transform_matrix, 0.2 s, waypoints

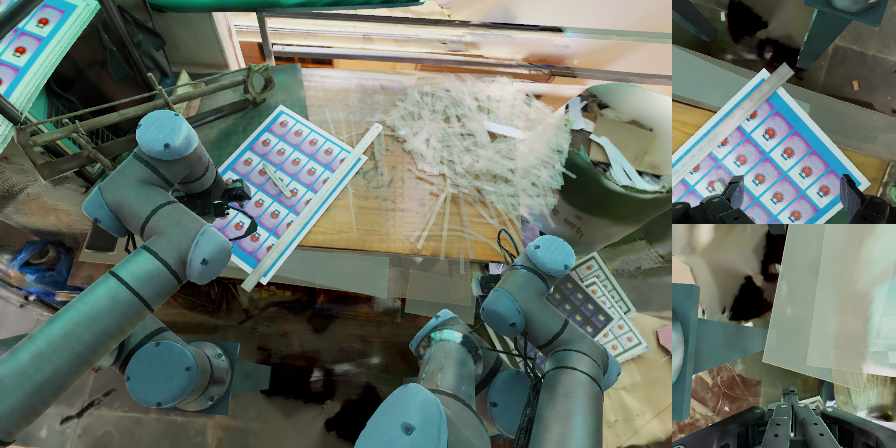R 205 -363 29, -15 0 -99, 99 9 -15, 0. L 351 289 204, 8 2 -100, -26 97 0, 87. Camera 17 9 965, 38 2 -92, 8 -100 1
right matrix: -0.085 0.986 -0.145 0.205 0.996 0.085 -0.005 -0.363 0.008 -0.145 -0.989 0.029; gripper: 0.000
left matrix: -0.962 -0.261 0.082 0.351 -0.260 0.965 0.023 0.289 -0.085 0.000 -0.996 0.204; gripper: 0.087

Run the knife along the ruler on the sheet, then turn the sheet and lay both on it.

right matrix: -0.085 0.981 -0.174 0.195 0.996 0.086 0.001 -0.359 0.016 -0.173 -0.985 0.013
left matrix: -0.962 -0.260 0.081 0.351 -0.259 0.966 0.023 0.289 -0.084 0.001 -0.996 0.204; gripper: 0.088
